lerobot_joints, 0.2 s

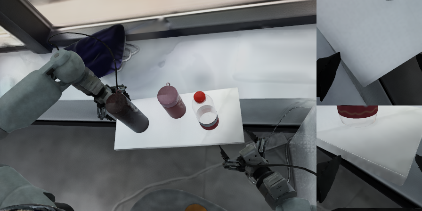R joints -74 53 20 123 19 -24 -31, 397 -37 434, 54 76 -36, 82 -58 0, 92. L joints -30 -5 66 -103 -13 5 81, 354 374 438, -5 -23 -97, -98 21 0, 92. Camera 205 -144 1260, 23 42 -88, 41 -86 -31
{"right_j1.pos": -74.4, "right_j2.pos": 53.4, "right_j3.pos": 20.0, "right_j4.pos": 123.4, "right_j5.pos": 19.4, "right_j6.pos": -24.1, "right_j7.pos": -31.5, "right_grip.pos": 100, "left_j1.pos": -30.2, "left_j2.pos": -5.2, "left_j3.pos": 65.7, "left_j4.pos": -103.3, "left_j5.pos": -13.0, "left_j6.pos": 5.4, "left_j7.pos": 81.2, "left_grip.pos": 100}

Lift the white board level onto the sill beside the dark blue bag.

{"right_j1.pos": -69.0, "right_j2.pos": 55.9, "right_j3.pos": 17.0, "right_j4.pos": 121.0, "right_j5.pos": 20.5, "right_j6.pos": -24.4, "right_j7.pos": -33.3, "right_grip.pos": 100, "left_j1.pos": -30.9, "left_j2.pos": -10.7, "left_j3.pos": 64.8, "left_j4.pos": -97.4, "left_j5.pos": -15.3, "left_j6.pos": 3.4, "left_j7.pos": 82.0, "left_grip.pos": 100}
